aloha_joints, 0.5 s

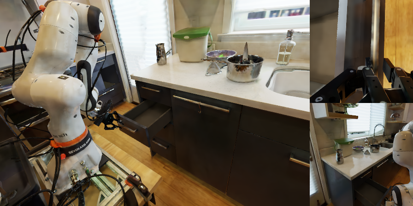R joints 21 39 25 -145 -100 122 58, 302 183 -228, 53 -42 -74, -82 -2 -57, 21. Camera -94 -567 377, 61 61 -51, 65 -75 -14
[0.372, 0.672, 0.440, -2.538, -1.746, 2.129, 1.010, 0.25]

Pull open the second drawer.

[0.373, 0.674, 0.447, -2.538, -1.703, 2.151, 1.001, 0.25]
